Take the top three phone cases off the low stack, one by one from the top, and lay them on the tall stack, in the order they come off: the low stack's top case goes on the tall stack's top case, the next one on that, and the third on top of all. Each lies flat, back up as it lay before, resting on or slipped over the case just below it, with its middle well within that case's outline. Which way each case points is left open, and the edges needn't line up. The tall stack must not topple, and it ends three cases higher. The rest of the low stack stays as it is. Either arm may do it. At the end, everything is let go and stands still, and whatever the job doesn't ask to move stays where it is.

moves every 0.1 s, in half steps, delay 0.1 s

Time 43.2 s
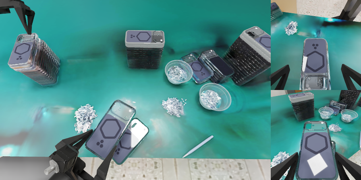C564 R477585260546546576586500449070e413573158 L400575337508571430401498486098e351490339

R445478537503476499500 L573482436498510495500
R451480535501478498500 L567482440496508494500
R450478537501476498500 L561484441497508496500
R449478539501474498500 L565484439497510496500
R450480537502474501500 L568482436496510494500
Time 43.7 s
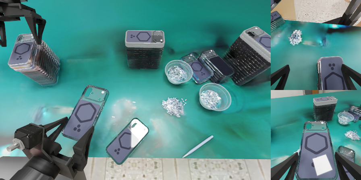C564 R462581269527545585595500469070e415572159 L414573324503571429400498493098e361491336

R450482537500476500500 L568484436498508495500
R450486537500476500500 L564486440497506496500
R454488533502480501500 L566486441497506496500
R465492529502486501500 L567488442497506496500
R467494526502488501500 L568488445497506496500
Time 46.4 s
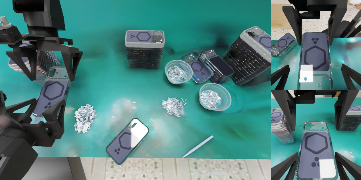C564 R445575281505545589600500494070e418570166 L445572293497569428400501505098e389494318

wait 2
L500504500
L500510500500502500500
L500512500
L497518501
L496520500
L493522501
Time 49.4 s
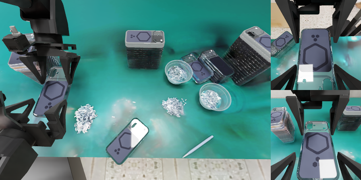C564 R445576281505545589600500495088e418570166 L446576293497570428400500505069e391496316

hold
hold
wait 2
R499496479 L494500521
R498490459 L487498543
R499486445 L469500561
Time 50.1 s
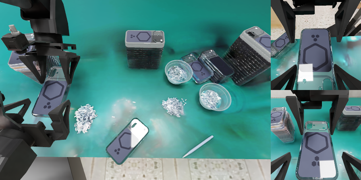C564 R444575280505545589600499495098e417571165 L445576294495569427400500507069e390496317

R506486440 L458500575503492499500
R503484450 L454498573503490499500
R502484461 L452494563502492501500
R501488467 L452492550500496500500
R501490467 L448492554500494500500
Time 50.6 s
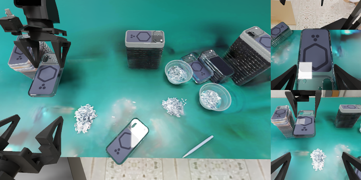C564 R444572269506545589600499494098e416571156 L435577308499569428400500501069e383495323

R502494474 L460494543
R503494477 L459496542502496501500
R500494478 L455494540501496498500
R502492474 L443494550501492498500
R502496479 L455494544500492500500
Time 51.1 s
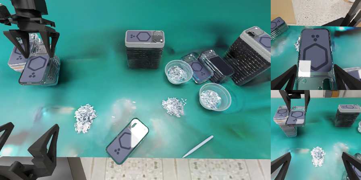C564 R443571265506545589600499494098e415571152 L424577318502569428400500497069e373494330

R505496487 L458496539500494500500
R502498492 L457498536501496498500
R502500492 L442498549500494500500
R504500493 L451498544502492501500
R504500493 L456502538502494501500e459504515
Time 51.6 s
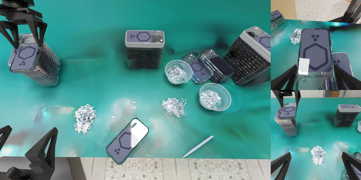C564 R443571263506545589600499494098e415571151 L412578329506570428400500492069e363493335

R503500495 L460502531498496499500
L462502530497492496500
L460506529498492499500
L470506523
L478510518
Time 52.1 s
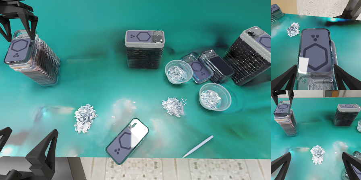C564 R444571263506545589600499494098e415571150 L404578336509570429401501488069e355493338

L476512517
L476510521
L478508522
L483512516
L487516512
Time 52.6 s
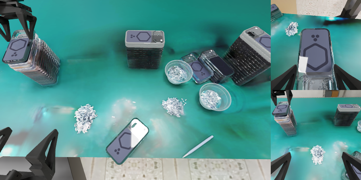C564 R444571263506545589600499494098e415571150 L401580338509569428401501489069e354494338

L487518512
L491516509
L495510506
L496504504
L496502503
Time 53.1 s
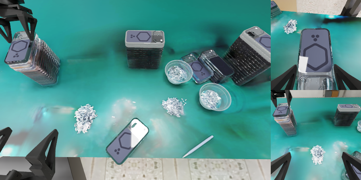C564 R444571262506545589600499494098e415571150 L399583340509570429401501488069e354496338

L496502503
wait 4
L500500500500500500530
L500498500500500500530
L500496500500500500520
L500492500
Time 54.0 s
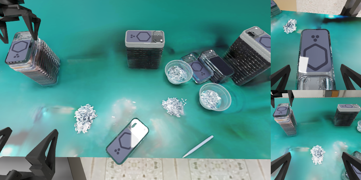C564 R444571262506545589600499494098e415571150 L399583340509570429401501488097e354496338

L503480499
L500474500
L501460512
L497452519
L496458529
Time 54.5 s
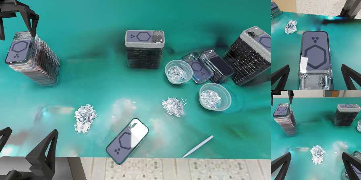C564 R444571262506545589600499494098e415571150 L399579341509570429401500488098e353494338

L495464536
L494472538
L500472540
L503480524
L505490512
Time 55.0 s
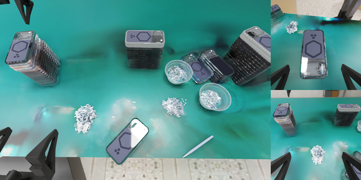C564 R444571262506545589600499494098e415571150 L397572348509569428401499488098e353490338

L507494499
L508492497
L508492497
L508494497
L505498498
L504500497
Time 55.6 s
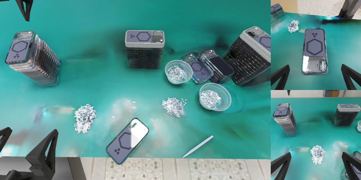C564 R444571262506545589600499494098e415571150 L397571349509570429401500487098e353490338

hold
hold
hold
hold
hold
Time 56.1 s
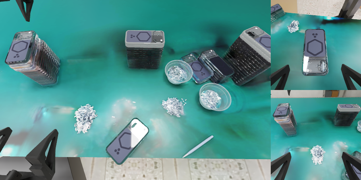C564 R444571262506545589600499494098e415571150 L398571349509570429401500487098e353490338

hold
hold
hold
hold
hold
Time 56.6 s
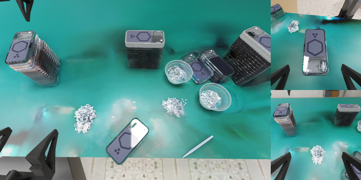C564 R444571262506545589600499494098e415571150 L398571349509570429401500487098e353490338

hold
hold
hold
hold
hold
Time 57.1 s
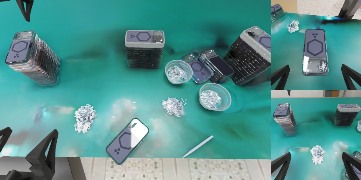C564 R444571262506545589600499494098e415571150 L398571349509570429401500487098e353490338

done
